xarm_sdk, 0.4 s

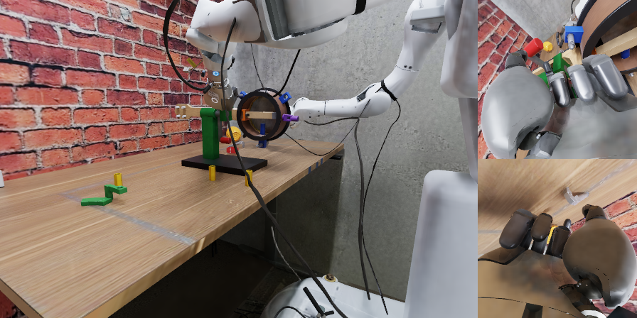R 717 -337 62, 60 26 -76, -40 92 0, 31, tips -66 -143 229, -61 -181 228, -30 -140 134, -6 -137 139, 10 -146 127. L 574 65 278, 28 -93 26, 2 -26 -96, 35, tips -62 148 219, -60 193 219, -28 153 120, -7 157 116, 12 161 110. Camera 28 820 242, 52 -83 -22, -85 -53 0
right.set_servo_cartesian([716.6, -336.9, 62.2, -179.9, 40.8, -156.6])
right.set_gripper_position(275)
right.move_thumb(-65.8, -142.6, 228.8)
right.move_index(-61.3, -181.0, 228.0)
right.move_middle(-29.6, -139.7, 134.4)
right.move_ring(-6.0, -137.0, 139.4)
right.move_little(9.6, -146.5, 127.1)
left.set_servo_cartesian([574.0, 65.4, 278.0, -75.1, -3.2, -164.1])
left.set_gripper_position(314)
left.move_thumb(-61.6, 148.1, 218.6)
left.move_index(-59.6, 193.1, 219.1)
left.move_middle(-28.0, 153.2, 119.8)
left.move_ring(-7.5, 157.1, 116.2)
left.move_little(11.9, 161.2, 110.0)

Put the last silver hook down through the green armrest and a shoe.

right.set_servo_cartesian([731.7, -330.9, 41.6, -179.7, 40.4, -157.0])
right.set_gripper_position(297)
right.move_thumb(-65.8, -142.9, 228.7)
right.move_index(-61.1, -180.4, 227.8)
right.move_middle(-29.6, -139.8, 134.2)
left.set_gripper_position(342)
left.move_thumb(-61.5, 148.3, 218.6)
left.move_index(-59.4, 192.8, 219.0)
left.move_middle(-28.0, 153.3, 119.7)
left.move_ring(-7.5, 157.0, 116.3)
